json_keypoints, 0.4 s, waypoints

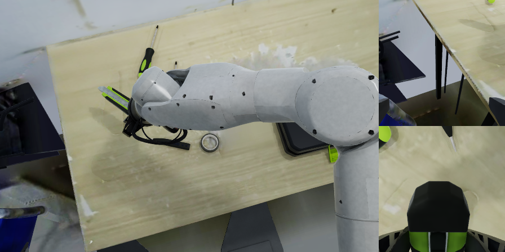R 495 65 129, 30 25 -92, -66 75 -1, 38. L 251 397 151, 74 -33 -58, -39 -92 2, 80. Camera 162 16 962, 30 -8 -95, -25 -97 0
{"right": {"points": [459.3, 35.3, 239.7, 514.2, 43.0, 129.3, 475.8, 86.8, 128.6]}, "left": {"points": [162.3, 436.6, 221.4, 232.0, 351.3, 152.6, 270.9, 443.0, 150.3]}}

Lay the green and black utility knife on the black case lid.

{"right": {"points": [447.0, -126.8, 244.4, 482.4, -98.2, 132.9, 466.7, -85.9, 132.8]}}
